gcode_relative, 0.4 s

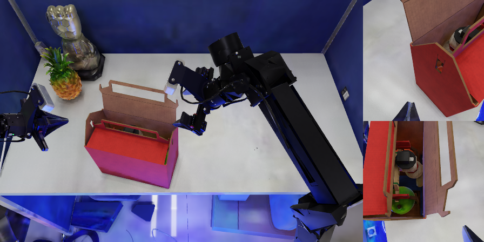R 369 -34 306, 22 63 -75, 95 -31 1, 88. L 398 278 233, 40 -71 -58, -87 -49 1, 0. Camera 4 -4 846, 52 -4 -85, -7 -100 0

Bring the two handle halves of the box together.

T1 G91 G1 X9.1 Y24.7 Z-15.5 A0.0 B0.0 C0.0 S88.7
T2 G91 G1 X0.1 Y0.1 Z-0.3 A-0.1 B0.1 C0.1 S0.0
